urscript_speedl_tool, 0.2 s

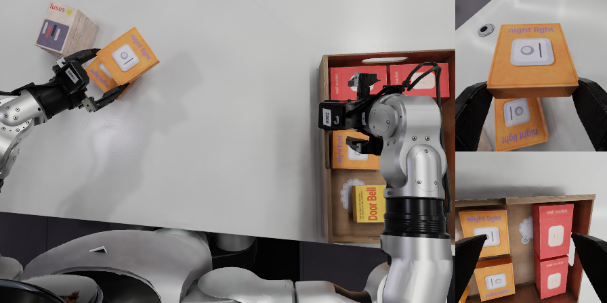R 110 623 104, -19 96 23, 3 -23 97, 77. L -280 629 186, 63 54 56, 54 20 -82, 63. Camera 740, -13 99 7, 99 13 0

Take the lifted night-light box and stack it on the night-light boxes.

speedl(in_tool([-0.132, -0.136, 0.041, 0.55, -0.52, 0.04]), a=5) # right
rq_move(0) # right
speedl(in_tool([-0.154, -0.070, -0.058, 0.18, 0.06, -0.77]), a=5) # left
rq_move(91) # left
